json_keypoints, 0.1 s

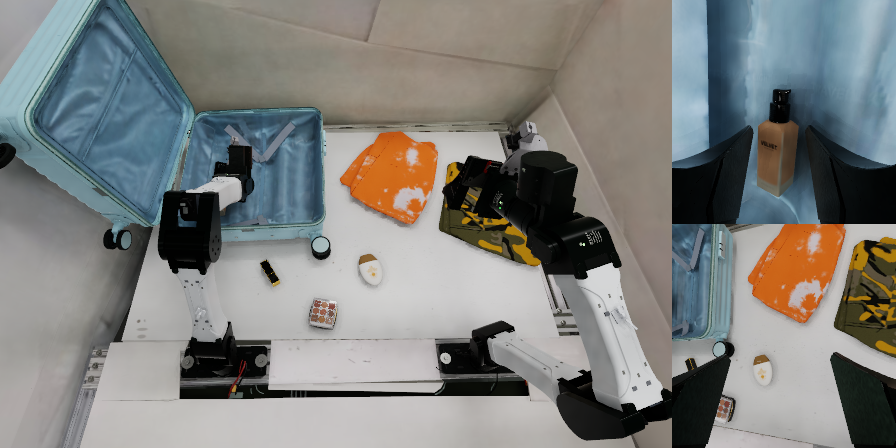R 254 -229 349, 86 19 -47, 5 -95 -30, 95. L 477 375 49, 57 51 -65, 14 -84 -53, 49. Camera -169 32 941, 51 0 -86, -1 -100 -1
{"right": {"points": [149.9, -252.0, 404.5, 250.9, -174.2, 366.1, 256.3, -283.9, 331.2]}, "left": {"points": [408.2, 314.6, 126.6, 481.3, 346.7, 30.6, 471.9, 404.2, 67.3]}}

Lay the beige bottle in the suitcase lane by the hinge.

{"right": {"points": [149.9, -252.0, 404.5, 250.9, -174.1, 366.2, 256.4, -284.0, 331.2]}, "left": {"points": [402.1, 308.3, 134.0, 471.6, 340.1, 35.2, 462.9, 398.4, 72.5]}}
